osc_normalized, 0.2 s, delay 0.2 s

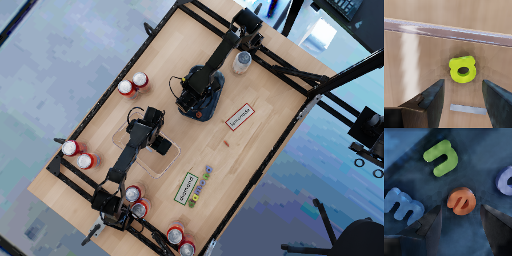R 34 -129 29, -1 -1 -100, -35 -94 1, 32. L 93 132 33, 0 1 -100, -100 -6 0, 31. Camera -89 99 1218, 6 -9 -99, -81 -59 1

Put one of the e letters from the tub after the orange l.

[0.000, -0.001, -0.025, 0.000, 0.000, 0.000, 0.21, 0.000, 0.000, 0.000, 0.000, 0.000, 0.000, 0.23]
